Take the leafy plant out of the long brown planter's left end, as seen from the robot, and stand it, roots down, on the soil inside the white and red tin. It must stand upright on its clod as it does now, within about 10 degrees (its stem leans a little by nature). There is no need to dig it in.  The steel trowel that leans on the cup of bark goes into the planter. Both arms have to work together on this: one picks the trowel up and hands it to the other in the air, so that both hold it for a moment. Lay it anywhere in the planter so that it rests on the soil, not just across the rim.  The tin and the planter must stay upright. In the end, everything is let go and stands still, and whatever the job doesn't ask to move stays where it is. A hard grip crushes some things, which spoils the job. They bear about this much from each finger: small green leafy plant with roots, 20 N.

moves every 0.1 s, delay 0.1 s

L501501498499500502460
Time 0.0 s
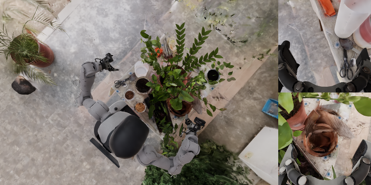C588 R615754212537559572589499455121e578768109 L457776326576555536543500410121e384786245

L502501497498499504460
L504502493495498508460e479474507
L505504490493498512460e472463512
L506508486491498516464
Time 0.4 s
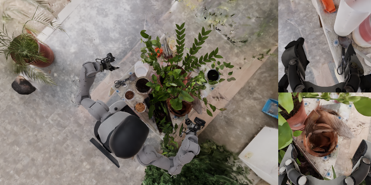C588 R615754212537559572589499455121e578768109 L459777324569564534546497411063e380779248

L507509484490497516478
L509508483490497515493e486457525
L509509483489496515500e487451526
L507512483489495515500
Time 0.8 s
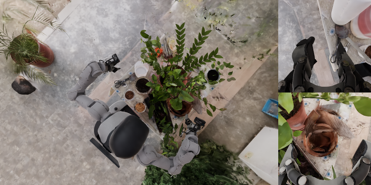C588 R615754212537559572589499455121e578768109 L462781318551582526553494416042e374764257

L507513483488495514500
L508515482487494512500e504457526
L508516483487492511500e506457524
L507519483487491510500
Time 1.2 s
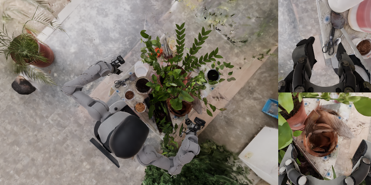C588 R615754212537559572589499455121e578768109 L465786311534593514563488423042e375748267

L507519483486491509500
L507521483486490507500
L507522484487489506500
L506523483487487504500
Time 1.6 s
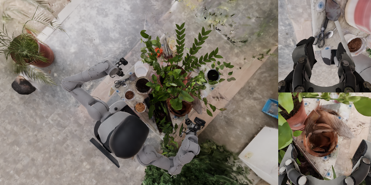C588 R615754212537559572589499455121e578768109 L468794304524597500576481437042e379737274

L506524483487487503500
L506525484487486502500
L505526485488486501500
L504525486490487499500
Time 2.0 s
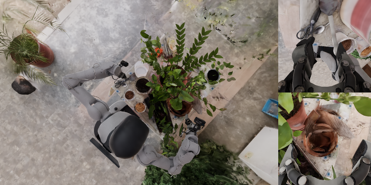C588 R615754212537559572589499455121e578768109 L471802298524596488586474456042e382734277

L503522488491488499500
L502518490493490499500
L501515493495492499500
L501512493496493499500
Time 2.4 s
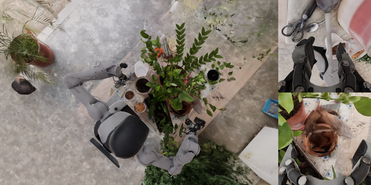C588 R615754212537559572589499455121e578768109 L473811294529594482591467474042e382734277

L501510494496494499500
L501508495497496499500
L500506497498497500500
L501505497498497500500
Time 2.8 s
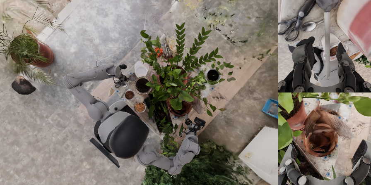C588 R615754212537559572589499455121e578768109 L473814292531593480592465482042e382734277

L501505497498497499500
L500506498498497499500
L500506497498497499500
L500504498
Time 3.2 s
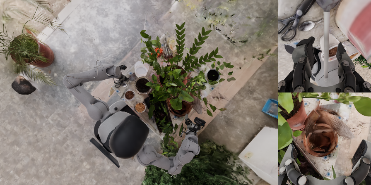C588 R615754212537559572589499455121e578768109 L473816291533592479592464487042e382735277

hold
hold
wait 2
L502506498501500501500
L504512497
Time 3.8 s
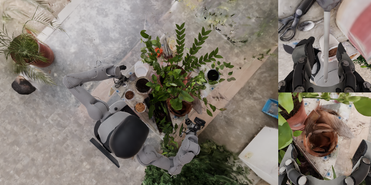C588 R615754212537559572589499455121e578768109 L474817291533592479592464487042e383734278

L507523493501502502500
L509530493502503504500
L505526493501503504500
L504522494501502503500
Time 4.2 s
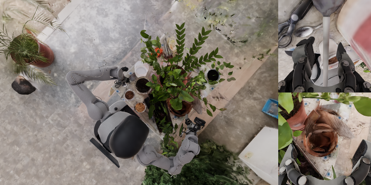C588 R615754212537559572589499455121e578768109 L478826288530593480593467484042e390729284

L504520496502501502500
L504517496501502502500
L504514497
L504511498501501502500
